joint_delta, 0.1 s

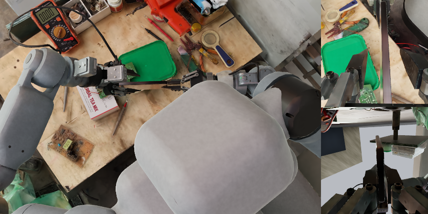R joints -106 69 36 100 -160 -32 56, 243 -105 176, 58 82 -3, -82 58 0, 9. L joints 9 -49 44 -100 -19 12 71, 290 -40 223, -40 -58 -71, -82 57 0, 43. Camera 52 57 1368, 12 -9 -99, -61 -79 0

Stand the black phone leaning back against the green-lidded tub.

R500499499500501500501491 L500500500500500500500495
